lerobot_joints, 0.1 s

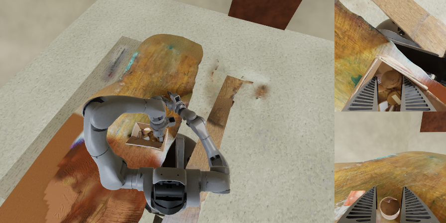R joints -66 -18 -25 -118 31 -55 -4, 665 48 70, 78 52 -36, 55 -83 0, 59. L joints -74 15 136 -127 -132 49 -9, 316 67 110, 5 0 -100, -95 -32 -5, 56. Camera -190 8 1259, 51 1 -86, 3 -100 1
{"right_j1.pos": -66.4, "right_j2.pos": -18.3, "right_j3.pos": -24.6, "right_j4.pos": -117.7, "right_j5.pos": 30.9, "right_j6.pos": -54.8, "right_j7.pos": -4.5, "right_grip.pos": 49, "left_j1.pos": -74.0, "left_j2.pos": 14.7, "left_j3.pos": 136.4, "left_j4.pos": -127.3, "left_j5.pos": -131.9, "left_j6.pos": 48.9, "left_j7.pos": -8.6, "left_grip.pos": 47}

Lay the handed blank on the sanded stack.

{"right_j1.pos": -66.4, "right_j2.pos": -18.3, "right_j3.pos": -24.6, "right_j4.pos": -117.7, "right_j5.pos": 30.9, "right_j6.pos": -54.8, "right_j7.pos": -4.5, "right_grip.pos": 51, "left_j1.pos": -74.1, "left_j2.pos": 14.4, "left_j3.pos": 136.4, "left_j4.pos": -127.6, "left_j5.pos": -132.4, "left_j6.pos": 48.9, "left_j7.pos": -8.2, "left_grip.pos": 42}
